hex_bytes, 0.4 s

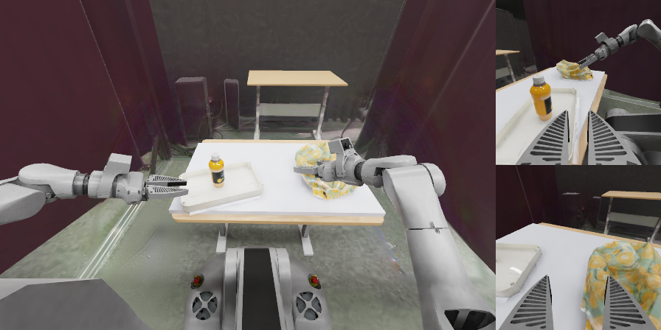R 228 462 618, -34 52 79, 92 1 39, 99. L -212 438 476, 88 34 32, 34 0 -94, 34. Base. Camera 576, 0 59 81, 100 1 0

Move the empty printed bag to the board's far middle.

7139D17DB70F7A287E219800800800800800800B3D800800800
